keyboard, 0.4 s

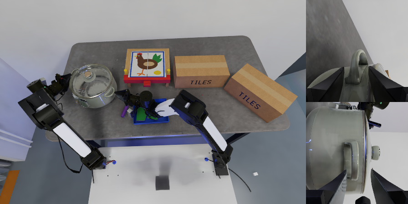R -212 740 447, -94 -2 34, 1 -100 -1, 31. L -502 738 566, 36 26 89, 38 -92 11, 33. Camera 862, -2 88 47, 100 2 0

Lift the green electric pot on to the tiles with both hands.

R> a10 f1 w3 x1 L> d4 f3 w9 x1
